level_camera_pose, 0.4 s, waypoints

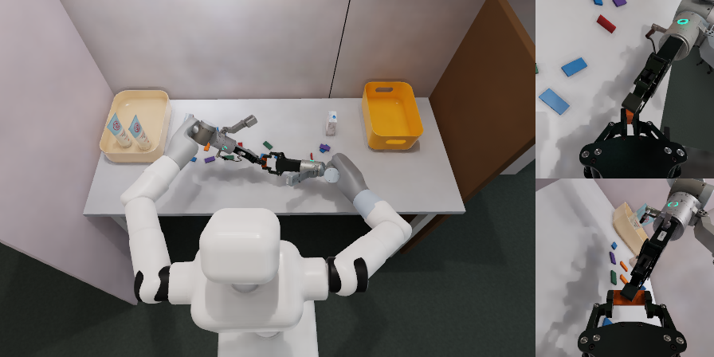R -12 1079 696, -96 12 24, 3 -82 57, 41. L -31 1078 700, 80 60 -8, 32 -53 -78, 7. Camera 1184, -1 87 50, 100 1 0
R497770424404512524503418557041 L492769425580560492532447422007

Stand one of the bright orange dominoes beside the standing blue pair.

R498768422404512524504418558058 L490771428580560493533447422000
